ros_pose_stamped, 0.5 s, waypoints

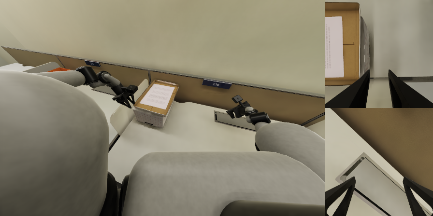R 533 -477 139, 76 -6 -65, 28 -87 41, 90. L 450 244 267, -16 -42 -89, -94 35 0, 34. Base. Camera 63 62 642, 69 0 -72, 0 -100 0
right_pose: {position: {x: 0.5330, y: -0.4768, z: 0.1386}, orientation: {x: 0.882, y: 0.217, z: 0.398, w: 0.133}}
right_gripper: {position: 0.0900}
left_pose: {position: {x: 0.4504, y: 0.2438, z: 0.2668}, orientation: {x: 0.554, y: -0.800, z: 0.132, w: 0.189}}
left_gripper: {position: 0.0344}
base: {forward: 0.0000, left: 0.0000, turn_left: 0.000}

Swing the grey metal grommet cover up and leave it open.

right_pose: {position: {x: 0.5214, y: -0.4734, z: 0.1407}, orientation: {x: 0.881, y: 0.217, z: 0.398, w: 0.133}}
left_pose: {position: {x: 0.4505, y: 0.2429, z: 0.2664}, orientation: {x: 0.551, y: -0.802, z: 0.133, w: 0.191}}
left_gripper: {position: 0.0347}
base: {forward: 0.0000, left: 0.0000, turn_left: 0.001}
